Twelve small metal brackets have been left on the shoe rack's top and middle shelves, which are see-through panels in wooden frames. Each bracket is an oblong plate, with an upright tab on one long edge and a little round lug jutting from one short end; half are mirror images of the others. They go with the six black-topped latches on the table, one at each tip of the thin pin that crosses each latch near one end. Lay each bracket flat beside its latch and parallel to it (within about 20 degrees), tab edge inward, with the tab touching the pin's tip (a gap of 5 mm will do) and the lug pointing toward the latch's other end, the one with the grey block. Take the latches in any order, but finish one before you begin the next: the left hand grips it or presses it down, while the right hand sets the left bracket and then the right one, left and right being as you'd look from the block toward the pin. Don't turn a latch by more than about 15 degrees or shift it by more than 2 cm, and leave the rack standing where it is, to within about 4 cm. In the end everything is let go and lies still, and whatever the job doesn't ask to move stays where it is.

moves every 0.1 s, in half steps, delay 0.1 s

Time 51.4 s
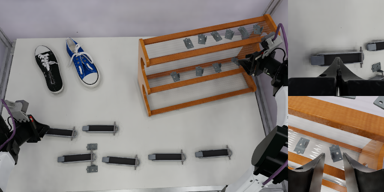C565 R599698384449532580584498555037 L415736325534558573590458491000

R484488499500496504500
R486490499
R488494497
R492498496
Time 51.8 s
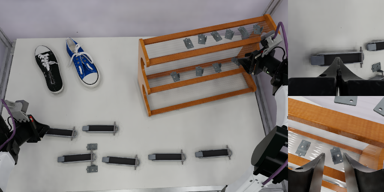C565 R598697385448531580584499555037 L415736325534558573590458491000

R496500496
R496500496
R498500496
hold
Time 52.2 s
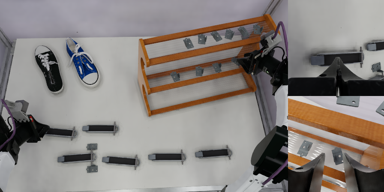C565 R598697384447531579583500556037 L415736325534558573590458491000

hold
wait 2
R502514508502498498500 L502516506502502500500
R501530514504498498500 L503530510506504502500
R501530516506498498500 L503530510506504502500
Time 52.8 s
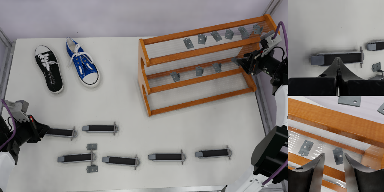C565 R597697384447531579583500556037 L415737325534558573590458491000

R501538514 L503532510
R500544506500500500500 L503524510504502500500
R498544504 L503524510
R498538502 L504518508
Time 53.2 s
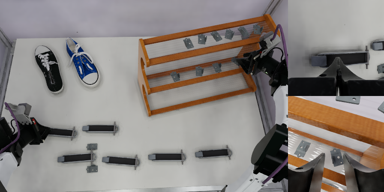C565 R598699386446529579582498556037 L416742325535559573590458491000

R498538502 L504516506
R496540502 L502514506500502500500
R496540502496500502500 L504514504
R496538502 L504518498496502500500
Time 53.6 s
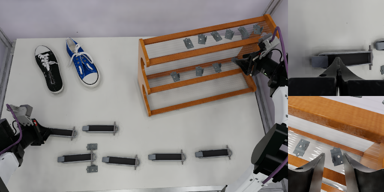C565 R598701385446529579582498557037 L416745324535559573590458491000

R498536502 L504518494494500500500
R498536500 L504522492492500500500
R498534500 L504520492492500500500
R498532500 L504520492492500500500
